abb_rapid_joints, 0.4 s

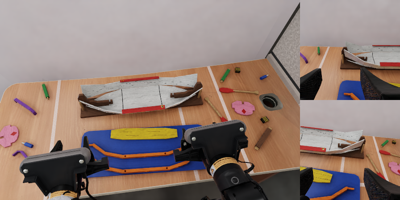R joints 7 20 -11 -12 25 10, 189 -151 158, 88 1 -48, 5 -100 8, 74. L joints 2 9 -6 8 22 -8, 185 166 171, 95 6 -32, 6 -100 -1, 55. Camera -31 6 646, 56 -7 -83, -12 -99 0
T_ROB_R: MoveAbsJ [6.6,19.6,-11.0,-12.4,25.5,10.2], vmax, fine, tool0;
T_ROB_R: g_MoveTo 74.3;
T_ROB_L: MoveAbsJ [1.5,8.9,-6.1,8.0,21.8,-7.5], vmax, fine, tool0;
T_ROB_L: g_MoveTo 55.4;

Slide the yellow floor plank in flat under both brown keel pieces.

T_ROB_R: MoveAbsJ [12.9,47.3,-30.1,-8.8,35.8,-11.7], vmax, fine, tool0;
T_ROB_L: MoveAbsJ [6.8,28.8,-20.0,7.7,29.0,-5.6], vmax, fine, tool0;
T_ROB_L: g_MoveTo 49.8;
